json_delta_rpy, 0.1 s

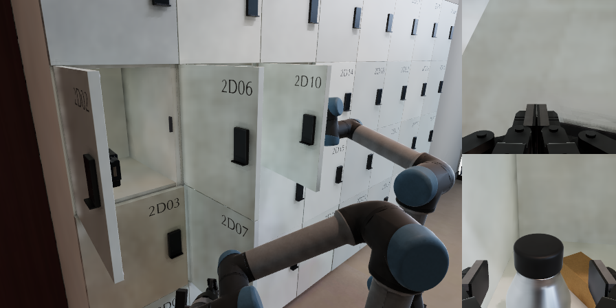R 616 -119 644, 97 14 -21, 14 -99 0, 68. L 286 497 203, 60 -67 -43, 29 -32 90, 1. Camera -333 959 888, 73 -62 -30, -65 -76 0

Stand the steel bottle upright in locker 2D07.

{"right": {"position": {"x": 9.3, "y": 1.7, "z": -2.2}}, "left": {"grip": 0.00}}
